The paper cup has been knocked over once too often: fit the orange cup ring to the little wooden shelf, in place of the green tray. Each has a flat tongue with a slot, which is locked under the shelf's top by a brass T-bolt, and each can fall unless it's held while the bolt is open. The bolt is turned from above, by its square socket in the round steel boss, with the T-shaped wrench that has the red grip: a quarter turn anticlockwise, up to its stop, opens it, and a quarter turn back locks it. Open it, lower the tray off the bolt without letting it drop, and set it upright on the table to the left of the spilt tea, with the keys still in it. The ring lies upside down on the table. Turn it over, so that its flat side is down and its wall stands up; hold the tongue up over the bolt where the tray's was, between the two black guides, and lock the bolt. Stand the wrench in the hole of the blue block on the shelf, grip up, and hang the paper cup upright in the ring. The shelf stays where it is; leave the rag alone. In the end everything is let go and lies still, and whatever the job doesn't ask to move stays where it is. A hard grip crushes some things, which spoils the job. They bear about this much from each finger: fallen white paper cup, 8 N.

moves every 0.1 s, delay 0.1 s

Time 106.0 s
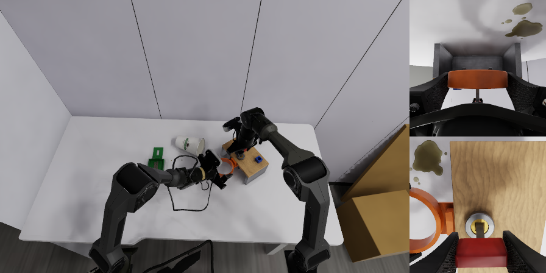C556 R541716377498600506584499554040 L525727366570554547444500583082

R500499500500526501500
R500499500500530502500
R500499500500532502500
R500499500499537502500
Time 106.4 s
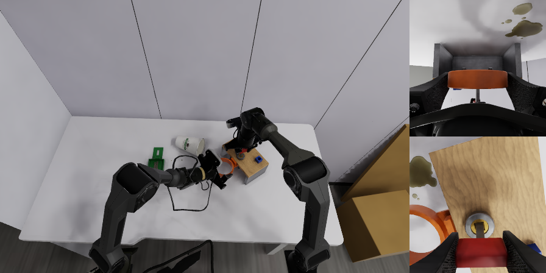C556 R541716378499600506596499529040 L525727366570554547444500583082

R500499499499541502500
R500499499499547503500
R499499500499550503500
R499499500499552503500
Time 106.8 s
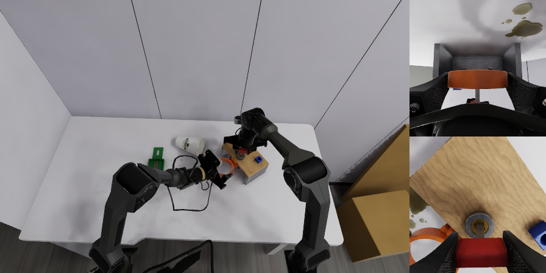C556 R542716378500600505599500483040 L525727366570554547444500583082

R499499500499552503500
R499499500499550503500
R499499500499548503500
R498499500500542503500
